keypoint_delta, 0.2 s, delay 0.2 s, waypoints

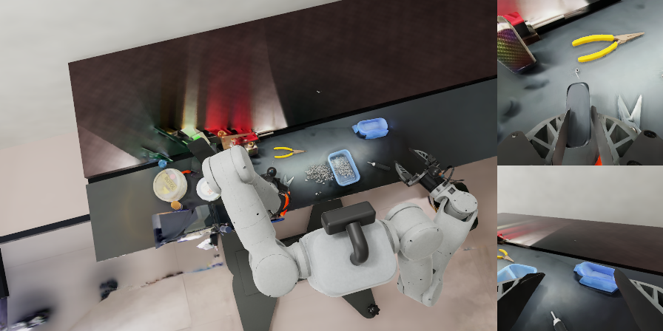R 588 1251 367, -55 26 79, 82 2 57, 82. L 84 1355 313, 13 84 53, 97 0 -24, 24. Camera 1413, 0 97 25, 100 0 0

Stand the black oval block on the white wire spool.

L478479498489500502510499497
